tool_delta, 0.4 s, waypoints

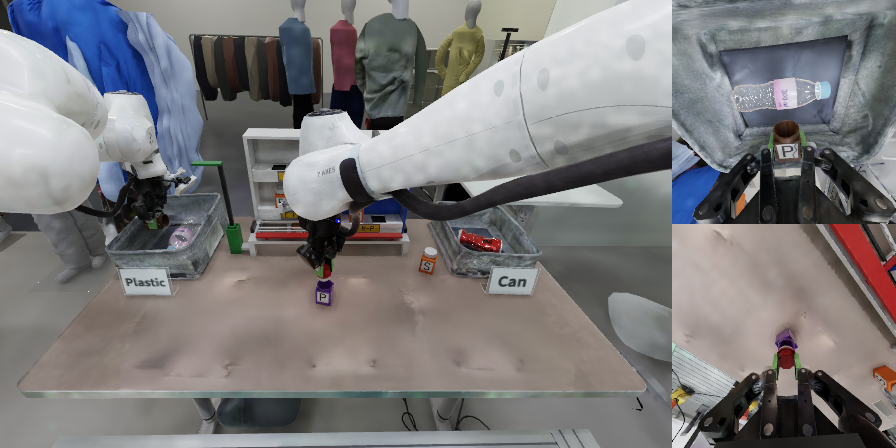R -16 456 502, 0 100 0, 68 0 73, 27. L -509 471 706, -9 100 0, 3 0 -100, 39. Camera 561, 1 55 83, 100 -2 0

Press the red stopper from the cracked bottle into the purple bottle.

R500500500500500500473 L503500528500500500461
